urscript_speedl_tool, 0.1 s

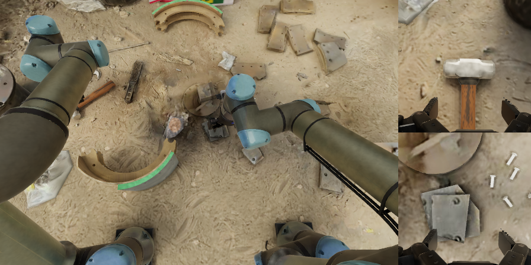R 118 746 269, 0 100 -1, 98 0 18, 85. L -522 734 412, -22 96 -20, -67 0 74, 87. Camera 817, 1 95 31, 100 -1 0

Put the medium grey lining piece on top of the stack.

speedl(in_tool([-0.201, 0.170, -0.011, -0.01, 0.03, -0.60]), a=5) # right
rq_move(9) # right
speedl(in_tool([0.000, 0.000, 0.000, 0.00, 0.00, 0.00]), a=5) # left
rq_move(1) # left
